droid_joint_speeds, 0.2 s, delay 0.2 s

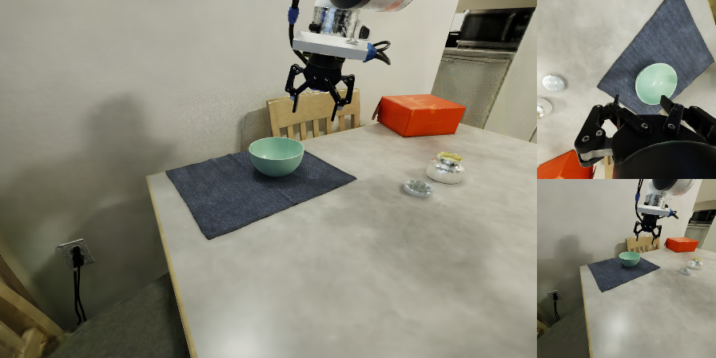R joints 22 47 -7 -71 10 125 55, 748 244 171, 11 10 -99, 70 70 15, 88. Camera 259 627 360, 76 -40 -51, -48 -88 -1

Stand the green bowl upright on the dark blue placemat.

done
